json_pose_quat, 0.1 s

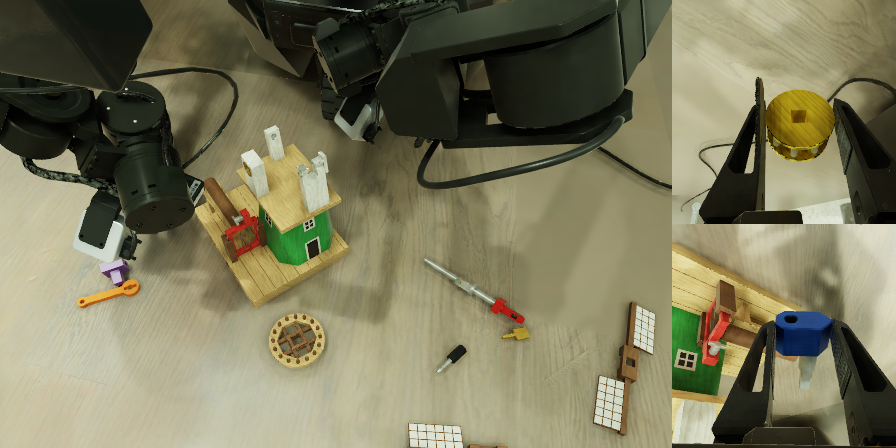R 230 -133 170, -9 -22 -97, -8 -97 23, 33. L 27 154 193, -19 18 -97, -66 -75 -1, 38. Camera 516 163 642, -56 -14 -82, -25 97 0
{"right": {"position": [0.230, -0.133, 0.170], "rotation": [0.115, 0.991, -0.047, -0.039], "gripper": 0.033}, "left": {"position": [0.027, 0.154, 0.193], "rotation": [0.049, -0.928, 0.349, 0.122], "gripper": 0.038}}

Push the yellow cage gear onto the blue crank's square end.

{"right": {"position": [0.228, -0.122, 0.178], "rotation": [0.120, 0.984, -0.121, -0.043], "gripper": 0.000}, "left": {"rotation": [0.049, -0.928, 0.350, 0.122], "gripper": 0.000}}
